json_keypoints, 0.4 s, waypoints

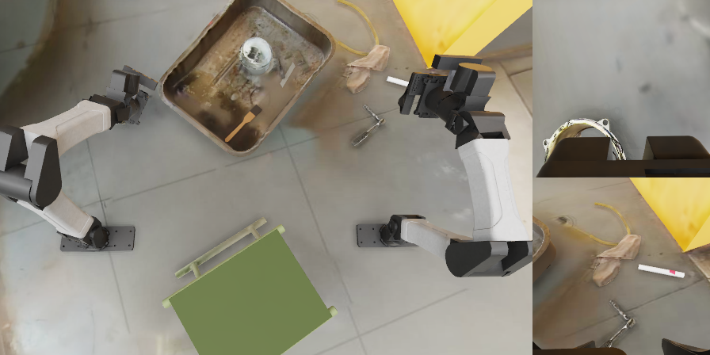R 331 -434 228, 74 -2 -68, -2 -100 0, 73. L 382 372 19, 54 13 -83, -34 -87 -35, 4. Camera -44 12 943, 24 -7 -97, -1 -100 7
{"right": {"points": [242.9, -432.2, 309.2, 332.3, -387.9, 227.9, 330.3, -480.9, 228.3]}, "left": {"points": [317.8, 356.8, 119.2, 378.1, 361.2, 14.9, 386.3, 382.5, 23.4]}}

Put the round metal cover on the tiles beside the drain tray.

{"right": {"points": [242.9, -432.2, 309.1, 332.3, -387.9, 227.7, 330.3, -480.9, 228.1]}, "left": {"points": [316.7, 356.5, 120.1, 374.3, 353.8, 12.9, 387.9, 389.1, 26.9]}}
